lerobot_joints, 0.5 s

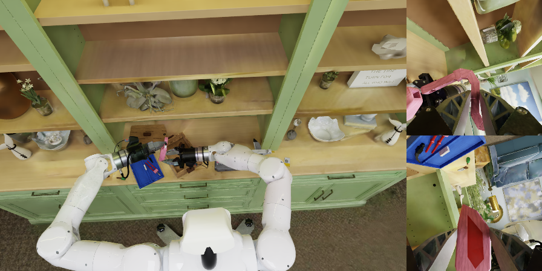R joints -5 -70 -33 -65 -70 19 -47, 490 182 204, 3 100 -9, -96 5 26, 44. L joints -11 -11 22 -91 -139 47 -34, 484 168 329, 39 -91 -12, -24 -23 94, 11. Camera -85 4 1265, 54 -2 -84, -7 -100 -2
{"right_j1.pos": -5.0, "right_j2.pos": -70.2, "right_j3.pos": -33.2, "right_j4.pos": -65.1, "right_j5.pos": -70.3, "right_j6.pos": 19.3, "right_j7.pos": -47.3, "right_grip.pos": 51, "left_j1.pos": -10.7, "left_j2.pos": -10.6, "left_j3.pos": 22.3, "left_j4.pos": -91.2, "left_j5.pos": -138.6, "left_j6.pos": 46.7, "left_j7.pos": -34.2, "left_grip.pos": 12}

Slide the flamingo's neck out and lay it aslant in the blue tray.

{"right_j1.pos": -2.2, "right_j2.pos": -63.7, "right_j3.pos": -33.4, "right_j4.pos": -75.8, "right_j5.pos": -61.7, "right_j6.pos": 8.3, "right_j7.pos": -39.8, "right_grip.pos": 0, "left_j1.pos": -10.7, "left_j2.pos": -10.6, "left_j3.pos": 22.3, "left_j4.pos": -91.2, "left_j5.pos": -138.6, "left_j6.pos": 46.7, "left_j7.pos": -34.2, "left_grip.pos": 0}
